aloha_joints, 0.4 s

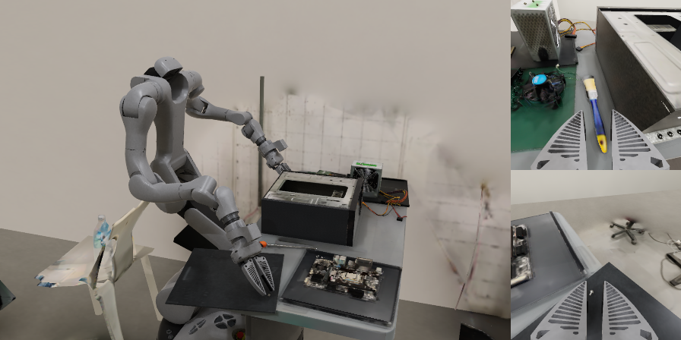R joints -87 -10 12 -107 39 -55 -39, 573 -447 32, 62 -37 -69, -51 -86 0, 26. L joints 132 46 -29 -126 -57 42 2, 429 382 74, 69 -14 -71, -13 -99 6, 47. Camera 955 -1606 884, -32 88 -34, 94 34 0
[2.302, 0.807, -0.514, -2.208, -0.993, 0.736, 0.028, 0.39, -1.516, -0.183, 0.208, -1.863, 0.676, -0.953, -0.689, 0.21]

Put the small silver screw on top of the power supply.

[2.302, 0.807, -0.514, -2.208, -0.993, 0.736, 0.028, 0.40, -1.516, -0.180, 0.196, -1.849, 0.670, -0.935, -0.688, 0.16]
